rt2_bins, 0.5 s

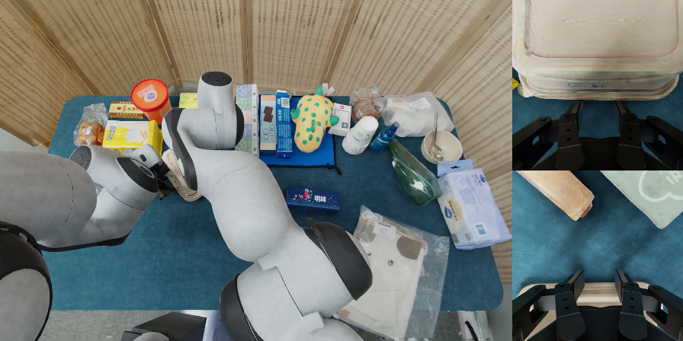R 581 210 19, -21 15 -97, -67 -74 4, 38. L 474 329 27, 21 -19 -96, -68 -74 0, 37. Camera 242 10 845, 36 5 -93, 15 -99 0

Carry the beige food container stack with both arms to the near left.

0 122 123 156 127 128 124 141 118 128 165 129 128 122 145
